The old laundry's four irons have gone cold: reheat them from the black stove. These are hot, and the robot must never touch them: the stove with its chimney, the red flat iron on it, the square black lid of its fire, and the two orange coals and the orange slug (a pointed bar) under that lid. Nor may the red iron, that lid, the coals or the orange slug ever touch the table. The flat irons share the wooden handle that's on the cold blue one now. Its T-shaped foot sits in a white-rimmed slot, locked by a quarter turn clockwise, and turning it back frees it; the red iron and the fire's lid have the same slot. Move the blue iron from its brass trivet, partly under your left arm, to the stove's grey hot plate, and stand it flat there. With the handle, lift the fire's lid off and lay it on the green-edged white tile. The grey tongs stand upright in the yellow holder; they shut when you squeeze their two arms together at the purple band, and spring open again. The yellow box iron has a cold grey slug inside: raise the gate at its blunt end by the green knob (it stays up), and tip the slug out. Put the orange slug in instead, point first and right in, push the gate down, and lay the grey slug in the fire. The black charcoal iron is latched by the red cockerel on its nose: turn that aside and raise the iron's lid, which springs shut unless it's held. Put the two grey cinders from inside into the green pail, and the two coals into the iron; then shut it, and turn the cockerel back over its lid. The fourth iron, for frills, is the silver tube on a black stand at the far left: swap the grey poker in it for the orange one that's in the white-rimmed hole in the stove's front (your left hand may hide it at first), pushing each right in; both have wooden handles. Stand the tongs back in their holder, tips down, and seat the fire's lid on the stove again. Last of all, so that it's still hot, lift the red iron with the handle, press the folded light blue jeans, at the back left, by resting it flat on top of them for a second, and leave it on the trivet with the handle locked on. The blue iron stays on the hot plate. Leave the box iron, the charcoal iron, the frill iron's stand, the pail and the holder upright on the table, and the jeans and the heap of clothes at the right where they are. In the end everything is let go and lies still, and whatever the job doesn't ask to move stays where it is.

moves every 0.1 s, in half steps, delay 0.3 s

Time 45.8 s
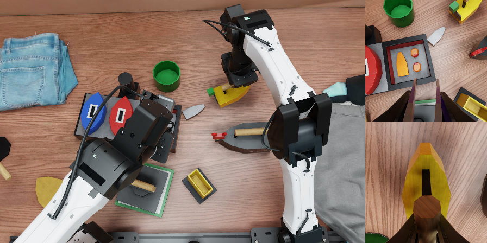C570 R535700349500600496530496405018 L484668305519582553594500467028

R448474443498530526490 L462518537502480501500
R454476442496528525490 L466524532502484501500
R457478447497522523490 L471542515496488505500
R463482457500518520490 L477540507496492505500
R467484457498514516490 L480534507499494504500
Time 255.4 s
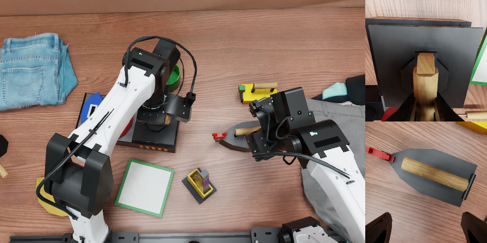C570 R547689306485594529589500545067 L479695322498600496488496401016

L492514504
L492508504
L492502504
L494502505
L494502505
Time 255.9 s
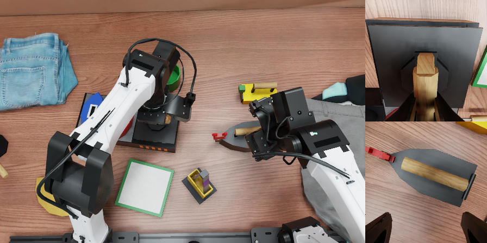C570 R547689306485594529589500545067 L479697322498600497488497401016

L495500504
L496500502
hold
hold
hold
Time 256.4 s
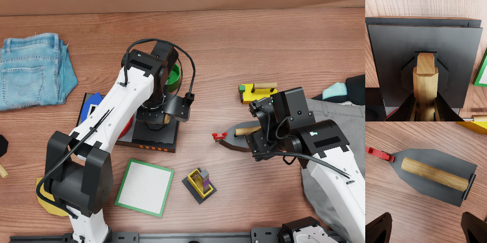C570 R547689306485594529589500545067 L479698323498600497487497401016

hold
L500502500
L500506500
L500510500
L501512498
L500512497
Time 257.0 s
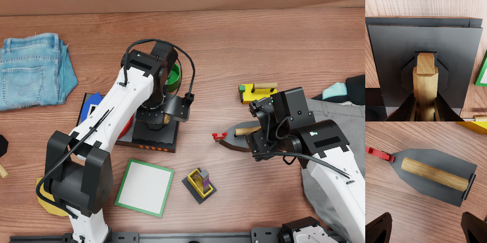C570 R547689306485594529589500545067 L479699323498600498486497401016

L500512497
L500512500
L500512500
L500508500
L500506497
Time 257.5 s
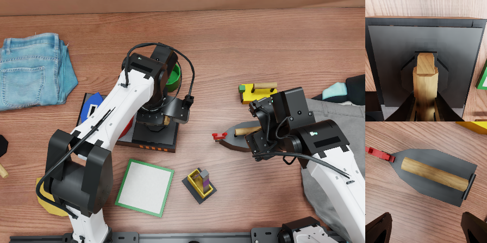C570 R547689306485594529589500545067 L479701323498600498486498401016

hold
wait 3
L500502500500452500490
L500502500500404500490
L500500500500366500490
L500500500500346500490
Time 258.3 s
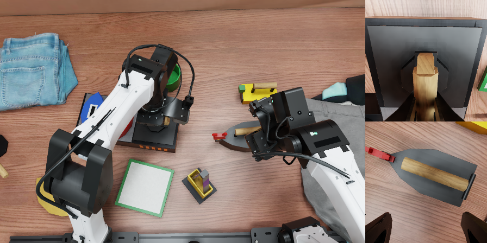C570 R547689306485594529589500545067 L479702323498600498488498401016

L500500500500336500490
L500500500500332500490
L500498500500330500490
L499498502500328500490
L499498502500374500490
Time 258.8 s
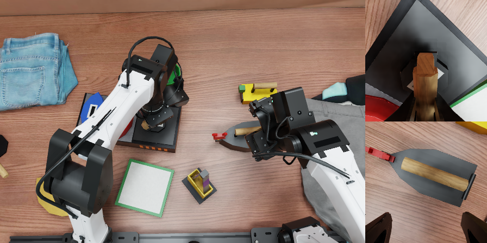C570 R547689306485594529589500545067 L479702323498600498568499427017

L500498500500420500490
L500498500500458500490
L500498500500478500490
L500498500500486500490
L500498500500492500490
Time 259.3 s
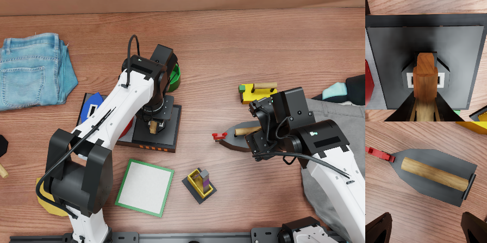C570 R547689306485594529589500545067 L479702323498600498599501487017

hold
hold
hold
hold
L498496499
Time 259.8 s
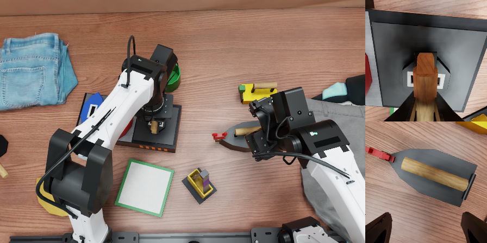C570 R547689306485594529589500545067 L479702323498600498600501493017

L498494499
L500484500
L499474502
L500458503
L500446503
L503458502
L506470512508502496490
L506480509507502498490
